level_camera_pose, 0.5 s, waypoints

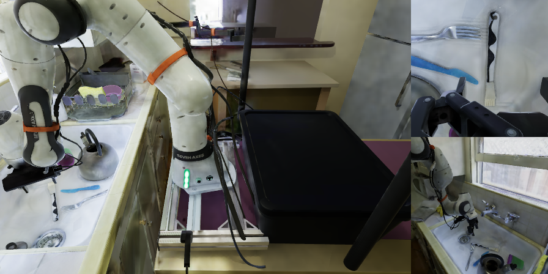R -621 642 652, -13 97 22, -85 1 -52, 88. Camera 616, 0 54 84, 100 0 0
R345660413487597522415501448088

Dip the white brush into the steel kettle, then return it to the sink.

done
